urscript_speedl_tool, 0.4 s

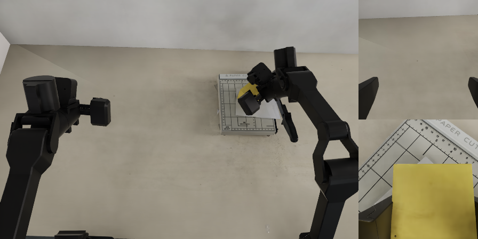R 234 860 483, -34 87 36, 76 4 65, 53. L -252 672 362, 9 67 74, 99 -1 -11, 86. Camera 903, -1 91 41, 100 1 0

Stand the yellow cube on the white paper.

speedl(in_tool([0.001, -0.001, -0.001, -0.01, 0.00, -0.02]), a=5) # right
rq_move(13) # right
speedl(in_tool([0.000, 0.000, 0.000, 0.00, 0.00, 0.00]), a=5) # left
rq_move(0) # left
